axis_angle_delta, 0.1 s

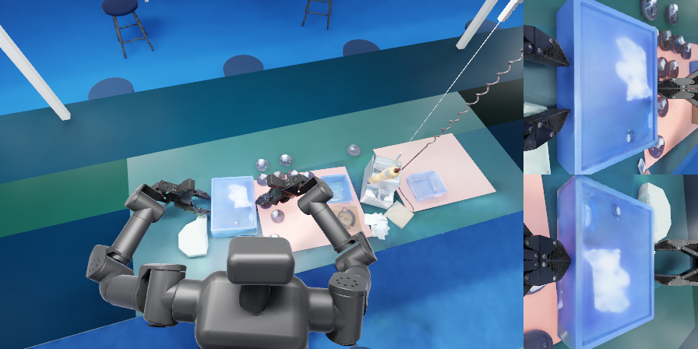R 470 23 54, -10 70 -71, 99 14 0, 0. L 434 243 47, 10 -70 -71, -99 -15 1, 61. Camera -90 -11 1272, 50 2 -87, 8 -100 2

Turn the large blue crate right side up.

right position: -0.4 0.8 1.5; rotation: 0.87 -0.10 0.48 1.2
left position: 0.0 -0.8 1.5; rotation: -0.65 -0.45 -0.61 1.0; gripper: 6.0
